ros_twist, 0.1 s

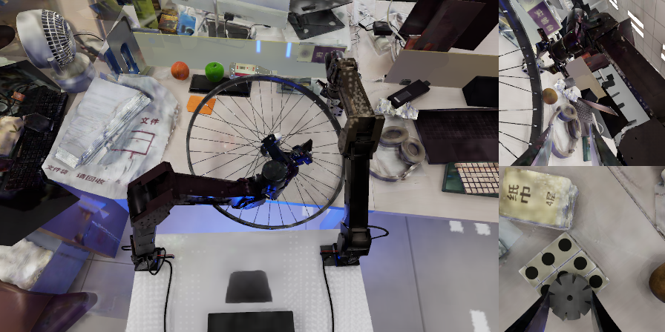R 549 -349 69, 27 -28 -92, -71 -70 1, 37. L 267 -174 219, 79 -60 -8, -24 -42 87, 32. Camera -162 -8 896, 47 0 -88, -3 -100 -1

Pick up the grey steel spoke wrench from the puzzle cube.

right_twist: {linear: {x: -0.013, y: 0.009, z: 0.037}, angular: {x: 0.00, y: -0.03, z: 0.01}}
right_gripper: {position: 0.000}
left_twist: {linear: {x: 0.000, y: 0.000, z: 0.000}, angular: {x: 0.00, y: 0.00, z: 0.00}}
left_gripper: {position: 0.032}
